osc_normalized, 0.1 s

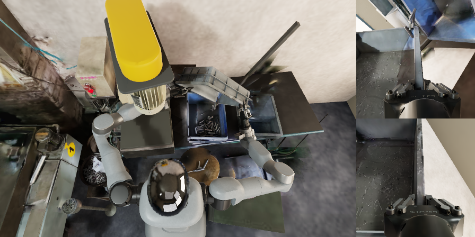R 551 -425 265, 63 23 74, -55 -55 63, 21. L 707 -120 193, 47 -85 -24, 62 52 -59, 19. Camera -91 -33 1233, 47 1 -88, 0 -100 0

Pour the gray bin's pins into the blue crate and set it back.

[-0.025, 0.008, 0.012, -0.015, -0.026, -0.014, 1.00, -0.004, 0.002, 0.016, -0.008, -0.026, -0.012, 1.00]
